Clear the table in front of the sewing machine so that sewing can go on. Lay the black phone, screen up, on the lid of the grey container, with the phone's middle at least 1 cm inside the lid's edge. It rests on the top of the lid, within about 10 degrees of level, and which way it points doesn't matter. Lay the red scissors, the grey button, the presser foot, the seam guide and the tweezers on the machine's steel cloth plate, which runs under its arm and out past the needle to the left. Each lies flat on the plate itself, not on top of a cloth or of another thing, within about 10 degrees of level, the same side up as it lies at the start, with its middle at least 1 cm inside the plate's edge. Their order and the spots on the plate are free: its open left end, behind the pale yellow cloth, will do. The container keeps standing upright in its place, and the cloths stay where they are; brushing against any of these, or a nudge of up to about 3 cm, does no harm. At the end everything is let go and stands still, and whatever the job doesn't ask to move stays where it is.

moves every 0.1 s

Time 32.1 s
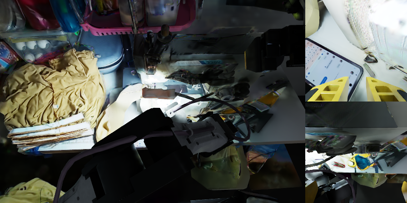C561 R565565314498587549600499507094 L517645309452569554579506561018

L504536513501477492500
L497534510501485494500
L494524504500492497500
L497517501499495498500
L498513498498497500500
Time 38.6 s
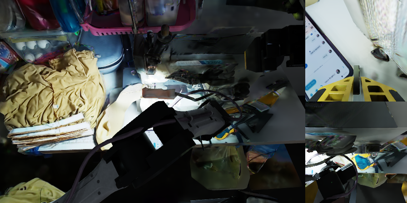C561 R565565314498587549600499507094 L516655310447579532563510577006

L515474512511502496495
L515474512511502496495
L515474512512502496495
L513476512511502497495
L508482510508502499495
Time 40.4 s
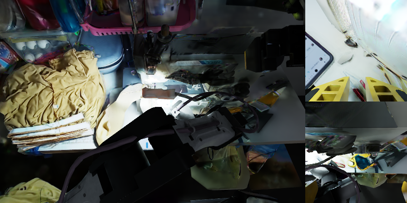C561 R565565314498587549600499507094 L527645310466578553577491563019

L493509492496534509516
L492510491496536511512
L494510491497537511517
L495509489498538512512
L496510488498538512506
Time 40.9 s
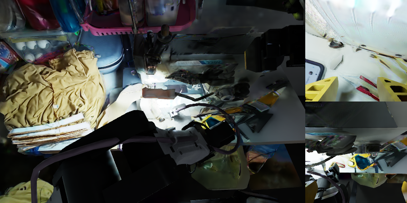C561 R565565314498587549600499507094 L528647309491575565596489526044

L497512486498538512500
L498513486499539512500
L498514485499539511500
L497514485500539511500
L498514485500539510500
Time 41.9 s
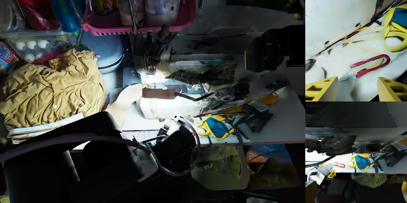C561 R565565314498587549600499507094 L529650303544568559582497443044

L499507488503541502500
L498504489503541501500
L498501490503542499500
L500498493503543497500
L502495494502544496500
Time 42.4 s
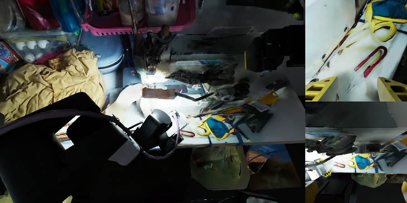C561 R565565314498587549600499507094 L526650306564566539553500415044

L507498495502541495500
L515497497503538492500
L519507494502529493500
L516520489499522496500
L510521487498515498500
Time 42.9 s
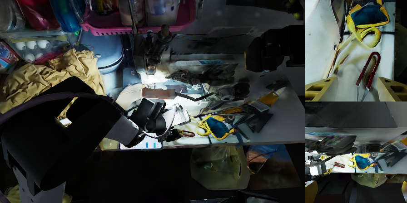C561 R565565314498587549600499507094 L530649309576561519524501403044

L505515489498510498500
L502511490498508498500
L502510491497506498500
L501510492497506498500
L501510492497505499500
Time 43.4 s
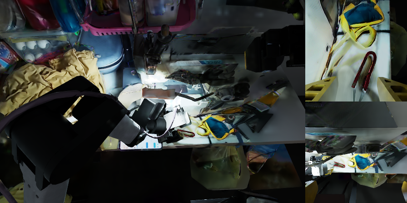C561 R565565314498587549600499507094 L531650308578561516519501402044

L500508494498504499500
L500504497
hold
hold
hold
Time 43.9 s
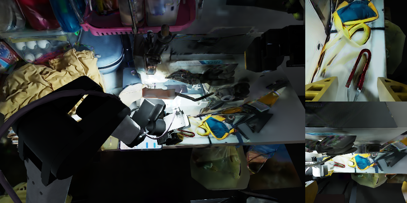C561 R565565314498587549600499507094 L531652306579560512516499401044

hold
hold
L501511501
L504521502499499501500
L505524500
L506520499
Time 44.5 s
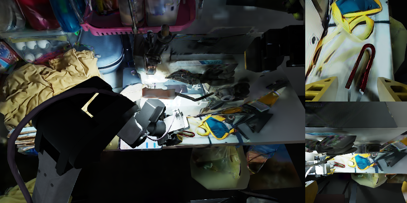C561 R565565314498587549600499507094 L532658307579561511516498401044

L507510501
L507505503501499500500
L505503501
L504502499
L503502497
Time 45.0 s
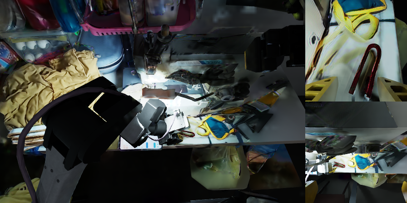C561 R565565314498587549600499507094 L533660308579560512516499401044

L503502497
L503502497
L503502497
L502502498
hold
hold
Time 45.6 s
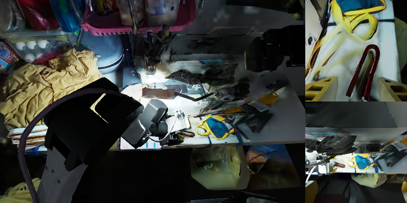C561 R565565314498587549600499507094 L534660308579560513516499401044

hold
hold
hold
L500500499499500500471
L500500499500500500471
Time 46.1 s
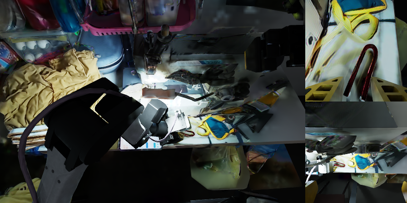C561 R565565314498587549600499507094 L534660308579560513517499401025

L500500499500500500486
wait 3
L501492502501500499506
L503484505503500498500
L505475507504500496500
L506466509506500495500
L502463507505500496500
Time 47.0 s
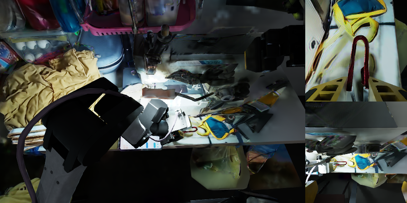C561 R565565314498587549600499507094 L534658308579559514517500401020

L497464502503500498500
L496474500
L496483499
L497489499
L496490499
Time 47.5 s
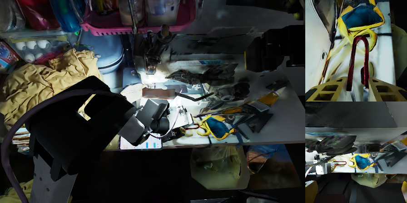C561 R565565314498587549600499507094 L534652308580559514517501401020

L497489499
L499489500
L500492501
L499497500
hold
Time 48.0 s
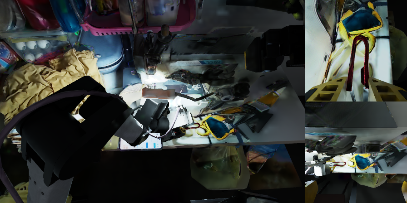C561 R565565314498587549600499507094 L534650308580558515516502401020

hold
hold
hold
L492494495498500499500
L484489489496501499500
L477491476497502499500
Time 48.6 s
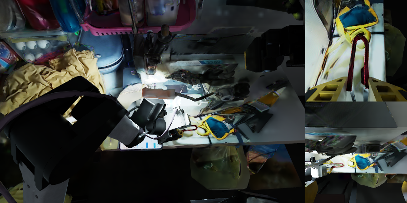C561 R565565314498587549600499507094 L530648305580559513516500401020

L475494466499503499500
L463500462500503498500
L452501466500503498500
L442492483500501497500
L440481497502500496500
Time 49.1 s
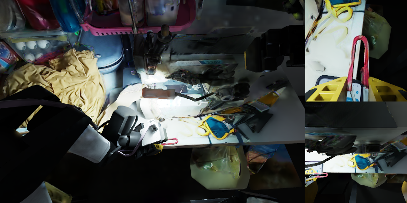C561 R565565314498587549600499507094 L510647293580559512518496402020

L445468511504500495500
L450462517506501494500
L455457525508502493500
L459452535510502493500
L464447547512501494500
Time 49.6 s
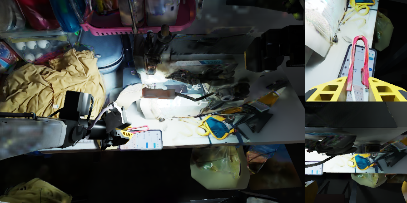C561 R565565314498587549600499507094 L486634300581557516526490404020

L466445553513501495500
L469450560512500497500
L471457565510500499500
L476480569506499502500
L479501572502498505500
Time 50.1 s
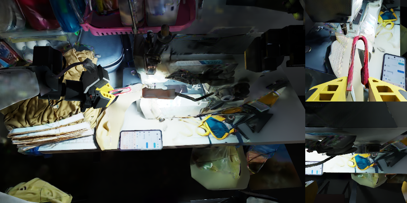C561 R565565314498587549600499507094 L473616325580554524529499404020

L490522563499498506500
L499534555498498507500
L512536540497498505500
L522532530496498504500
L525527518495499502500
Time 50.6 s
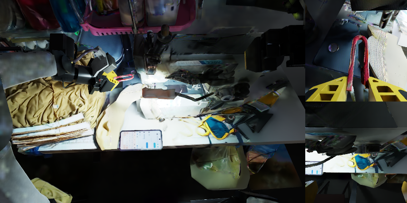C561 R565565314498587549600499507094 L473624342576559526531503405020

L521524514495499501500
L512523511496498500500
L508521509496498500500
L505518506496498500500
L505517504496499500500
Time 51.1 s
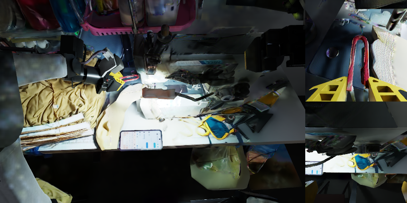C561 R565565314498587549600499507094 L477628345576560527531502405020

L505516503496499500500
L505516502496500500500
L505516501496500500500
L505516501496500500500
L505515501496500500500
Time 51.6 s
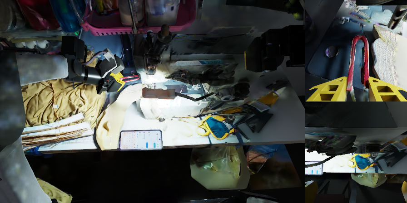C561 R565565314498587549600499507094 L478630345576560526532501405020

L504512502497500500500
L502504503
L501498505
L500497504
L500498502
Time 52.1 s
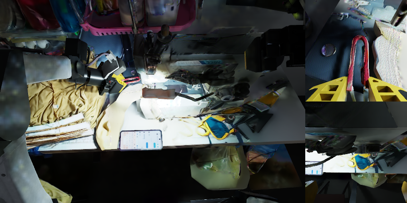C561 R565565314498587549600499507094 L478632345576560525532499405020

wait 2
L502501500
L505502501
L504502501
L502503500
L500502500
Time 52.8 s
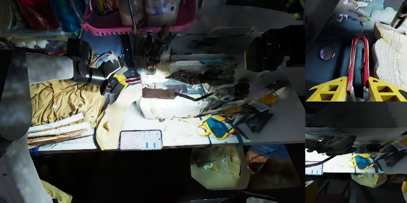C561 R565565314498587549600499507094 L480632346576560525531499405020

hold
hold
hold
L500501500500500500514
L500501500500500500507
hold
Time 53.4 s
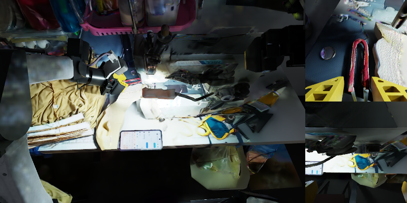C561 R565565314498587549600499507094 L480633346576560525532499405030

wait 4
L500484502504500500500
L500469505508500500500
L499462505510500500500
L498456506511500500500
L488459502510499500500
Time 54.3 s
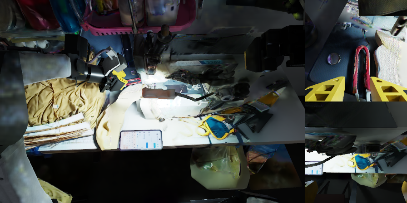C561 R565565314498587549600499507094 L480627347576559528532504405028

L478467497507499500500
L474473477503496498500
L470475462502493497500
L482480439500490495500
L494487428499487494500
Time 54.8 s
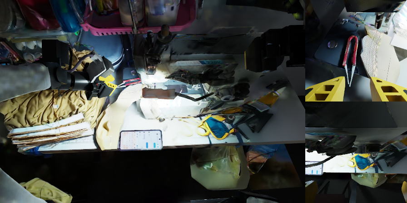C561 R565565314498587549600499507094 L472621334574557536540506408028

L505501421496485493500
L508514421493483494500
L514530426490483498500
L520539430489483502500
L528546441488482505500
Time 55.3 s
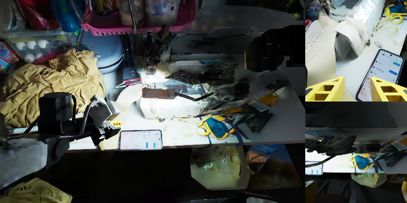C561 R565565314498587549600499507094 L478627306571554545552504414028

L532550450486480508500
L539550471483477511500
L541549489482473514500
L541536519485472516500
L545516547491473514500
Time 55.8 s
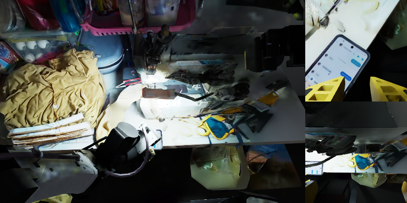C561 R565565314498587549600499507094 L504647292553576537562495422028

L539505557496478510500
L532506551498484507500
L517512535499489505500
L510514523500493504500
L501509511500496503500
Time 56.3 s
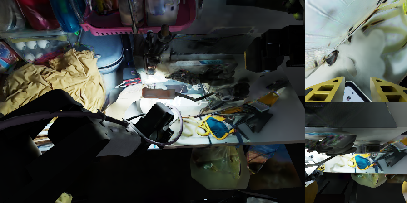C561 R565565314498587549600499507094 L517652308541582541573497432028

L498504506500497502500
L497499504501498502500
L497499503501498502500
L496500502501498502500
L495500502501498502500
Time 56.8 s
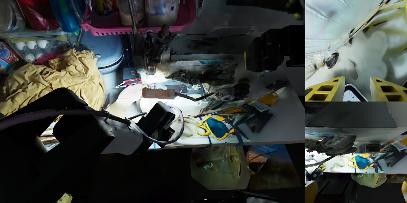C561 R565565314498587549600499507094 L517653309540582541574497433028

L496500502
L497500501
L498499501
hold
hold
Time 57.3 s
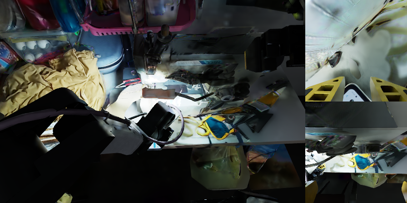C561 R565565314498587549600499507094 L517653309538582542575499434028

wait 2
L503507505
L506516509499500501500
L508520510
L508519508
L507513507501501498500
L506509506
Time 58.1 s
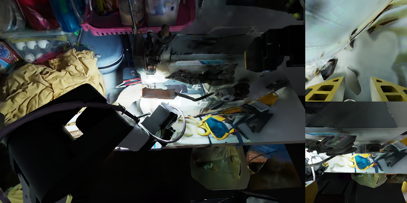C561 R565565314498587549600499507094 L519659312538583541575499434028

L504506504
L503504503
L503501503
L502501502
L502501502
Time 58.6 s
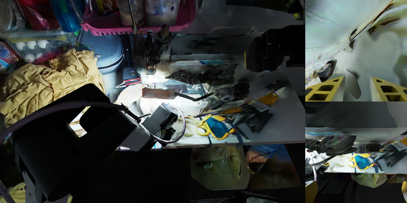C561 R565565314498587549600499507094 L519660312538583541575499434028

L502501502
L501502501
hold
hold
hold
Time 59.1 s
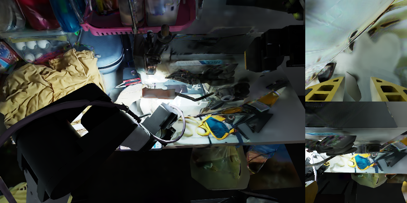C561 R565565314498587549600499507094 L520660312539582541575498434028

hold
hold
hold
L500500500501500500495
L500500500501500500495
L499501500500500501494
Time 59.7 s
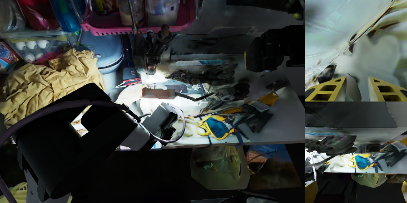C561 R565565314498587549600499507094 L520660313539582542574498433022

L499501499500499501494
L499501499500499501494
L499501499500500501494
L499501499499500501494
L499501499499500501495
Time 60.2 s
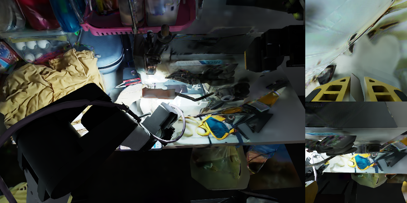C561 R565565314498587549600499507094 L520660313539582542574498433013

L499501499500500500495
L499501499500500500495
L499501499500500500495
L505497499500498500507
L510494500501497499500
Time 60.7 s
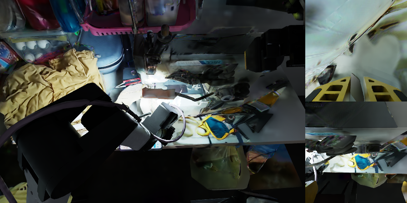C561 R565565314498587549600499507094 L520660313539582542575499433013

L513493501501492499500
L517493499501489498500
L519494499501484498500
L517495499500480498500
L515496500500478498500
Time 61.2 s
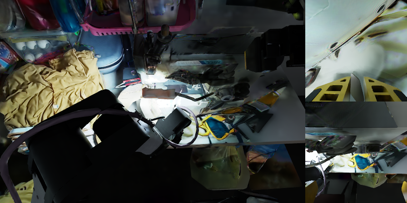C561 R565565314498587549600499507094 L526660311532583546582499443013

L514495502501477497500
L513495503502476497500
L512495503502476497500
L511495503502477497500
L510494505503479497500
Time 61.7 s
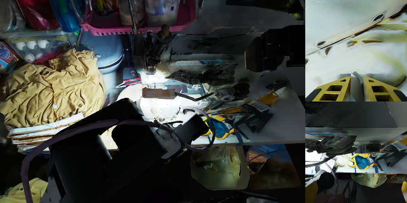C561 R565565314498587549600499507094 L531660310519584551594500466013

L508497505503482497500
L506499504503485498500
L502502503502490498500
L501502502502493499500
L501501502502496499500
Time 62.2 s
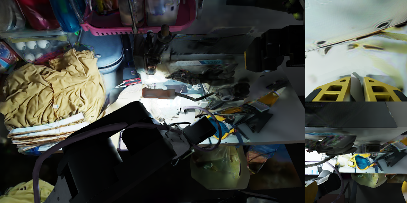C561 R565565314498587549600499507094 L533660311513583554598499478013

L501501501501497499500
hold
hold
hold
hold
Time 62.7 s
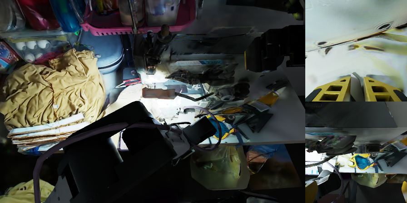C561 R565565314498587549600499507094 L533660311513583555598499479013

hold
hold
hold
hold
hold
hold
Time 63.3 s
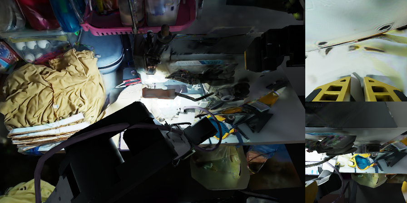C561 R565565314498587549600499507094 L533660311512582555598499481013

L501501499500501500516
L501501499500501500516
L501500499500501500509
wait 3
L503490502501500498500
L507480504503500496500
L505479503506498496500
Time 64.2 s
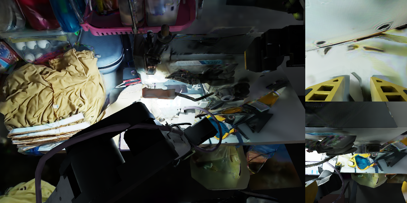C561 R565565314498587549600499507094 L533660311512582556598498480028

L504479502509496496500
L501481501515492496500
L495486500519488497500
L490490500522484499500
L485495501524482500500
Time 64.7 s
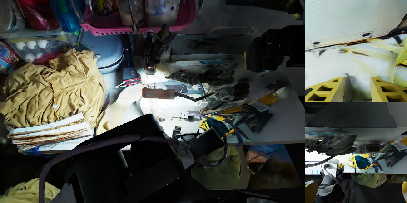C561 R565565314498587549600499507094 L537657310513569571599495487028

L481501501523482502500
L478501501522482504500
L481496502519485503500
L485495503516487502500
L489498504510491500500
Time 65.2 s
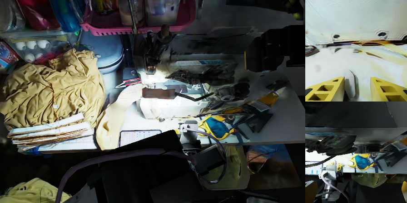C561 R565565314498587549600499507094 L533659309499552585600501501028

L493501505507494499500
L496501505504496499500
L497499505504497499500
L498499504503497499500
L497500504502497500500
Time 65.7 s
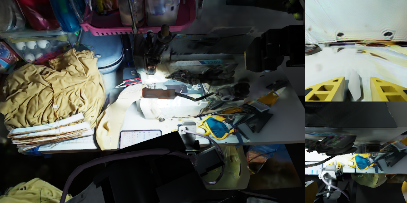C561 R565565314498587549600499507094 L533660310497549587600499504028

L497500503
L497500503
L497500502
L497500502
L496500502
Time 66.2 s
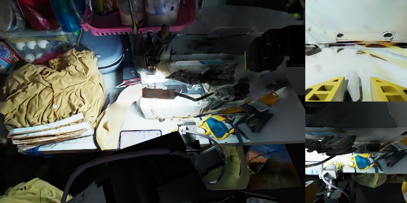C561 R565565314498587549600499507094 L533660310496548588600499505028

L497500501
L497500501
L498500501
hold
hold
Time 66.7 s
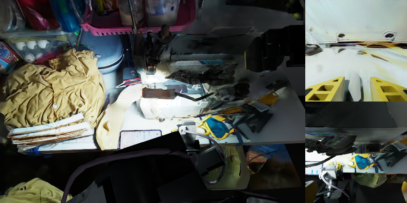C561 R565565314498587549600499507094 L532660310495548588600499506028

L500500500500500500495
L500500500500501500495
L500500500500501500492
L500500499500501500492
L500500499500501500492
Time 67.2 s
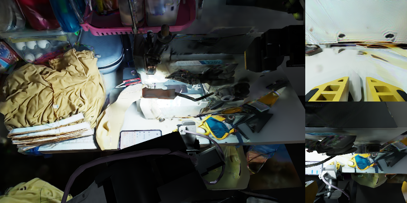C561 R565565314498587549600499507094 L532660310495547588600499506016

L499500499500501501493
L499500499500501501494
L498500499500500501495
L498500499499500501495
L498500499500500501495
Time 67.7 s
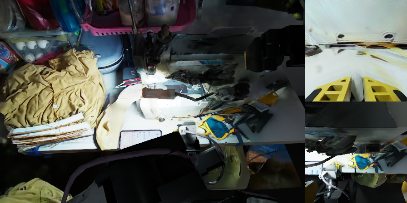C561 R565565314498587549600499507094 L533660310496547588600499505012

L501494501500500499506
L504488502501500497500
L505482502501500496500
L506475502502500495500
L506476503502500494500
